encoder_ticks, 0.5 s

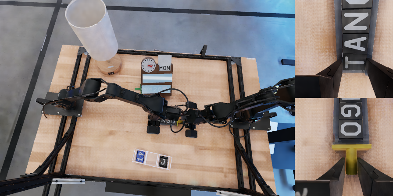R joints 11 91 30 1 6 10, -44 -146 16, 1 50 -86, 100 -1 0, 14. L joints -4 136 107 -61 0 -5, -43 7 25, 0 -1 -100, -100 1 0, 31. Camera -241 29 905, 34 2 -94, 7 -100 0
2175,3086,2395,2058,2112,2162,14,1997,3590,3271,1355,2049,1996,31

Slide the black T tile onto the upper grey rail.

2175,3086,2395,2058,2112,2162,0,1997,3589,3270,1357,2049,1996,46
